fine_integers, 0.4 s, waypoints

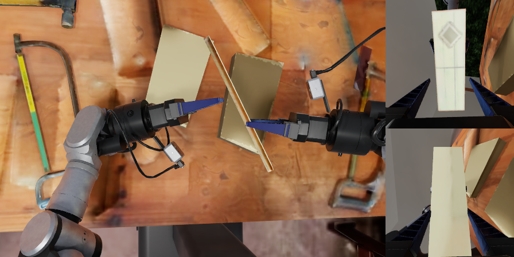R 347 -28 200, 20 94 -28, 14 -31 -94, 88. L 393 40 186, 15 -93 33, 14 -31 -94, 103. Camera 297 200 850, 6 -16 -99, -1 -99 15
34728,-2795,20011,-18682,42,-2870,8752,39257,4006,18619,-620,17028,-23913,10340

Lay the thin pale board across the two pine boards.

34724,-2791,20012,-18681,42,-2869,4615,40502,1317,19427,-739,16964,-23887,10340
